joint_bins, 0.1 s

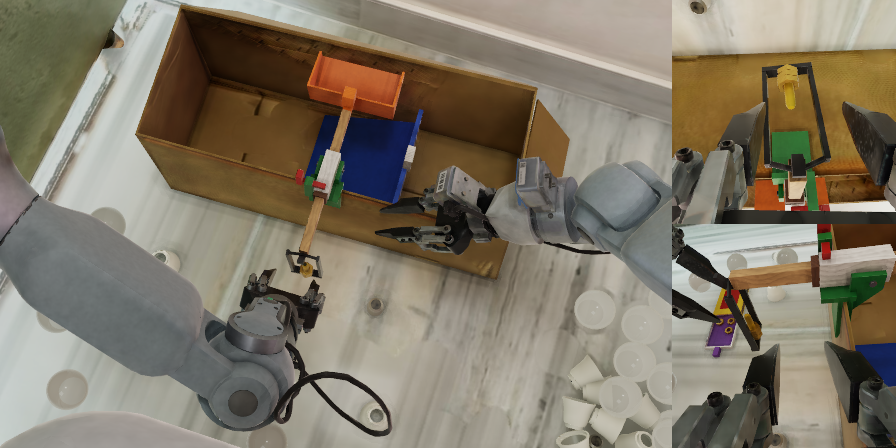R joints 9 57 -91 69 65 17 -44, 426 17 236, -15 83 -54, 99 9 -12, 31. L joints 2 -53 92 -121 78 23 80, 324 111 206, 54 5 -84, -3 100 5, 50. Camera 110 -14 1211, 29 9 -95, 30 -95 0

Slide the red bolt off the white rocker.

120 133 134 121 133 142 128 80 122 128 131 127 115 110 128 211
